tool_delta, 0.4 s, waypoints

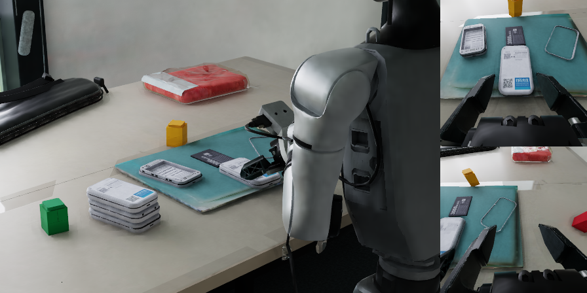R 171 488 1349, -54 56 62, 76 0 66, 72. L 70 521 1221, -55 57 61, 76 2 65, 70. Camera 550, 0 37 93, 100 0 0

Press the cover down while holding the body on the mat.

R499499500501500501501 L520489498482496513458
